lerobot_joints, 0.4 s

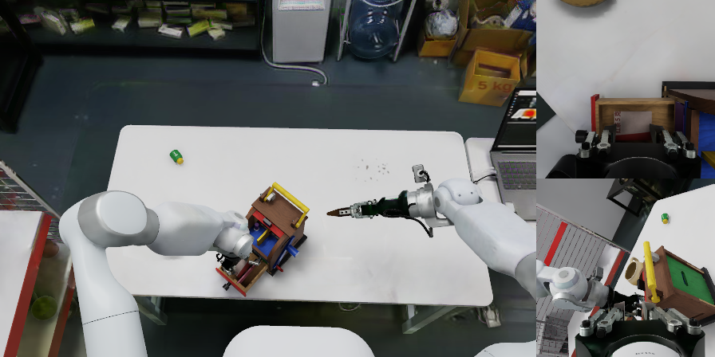R joints 47 37 -110 78 114 -31 -59, 500 -141 284, 3 92 -40, 44 -37 -82, 24. L joints 138 73 -63 -94 145 -14 -33, 431 107 37, 2 -2 -100, 77 -64 3, 47. Camera 48 -13 1338, 46 3 -89, 3 -100 -2
{"right_j1.pos": 46.8, "right_j2.pos": 37.2, "right_j3.pos": -110.4, "right_j4.pos": 78.2, "right_j5.pos": 114.2, "right_j6.pos": -31.2, "right_j7.pos": -59.3, "right_grip.pos": 27, "left_j1.pos": 137.7, "left_j2.pos": 73.2, "left_j3.pos": -63.0, "left_j4.pos": -93.6, "left_j5.pos": 145.2, "left_j6.pos": -14.1, "left_j7.pos": -32.9, "left_grip.pos": 52}

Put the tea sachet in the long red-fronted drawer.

{"right_j1.pos": 46.8, "right_j2.pos": 37.2, "right_j3.pos": -110.4, "right_j4.pos": 78.2, "right_j5.pos": 114.2, "right_j6.pos": -31.2, "right_j7.pos": -59.3, "right_grip.pos": 28, "left_j1.pos": 138.2, "left_j2.pos": 73.4, "left_j3.pos": -62.8, "left_j4.pos": -93.1, "left_j5.pos": 145.4, "left_j6.pos": -14.2, "left_j7.pos": -32.6, "left_grip.pos": 2}
